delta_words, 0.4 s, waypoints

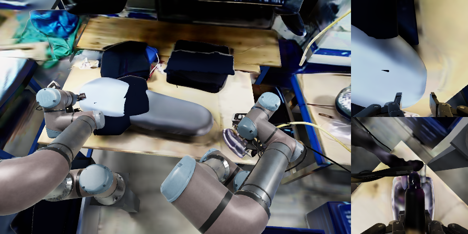R 369 919 433, 0 100 0, -78 0 -63, 31. L -500 867 614, -11 81 57, -96 7 -29, 46. Camera 1041, 2 86 51, 100 -2 0

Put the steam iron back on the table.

R left 1 down 5 tipaway 0 open 23 L right 31 down 7 away 2
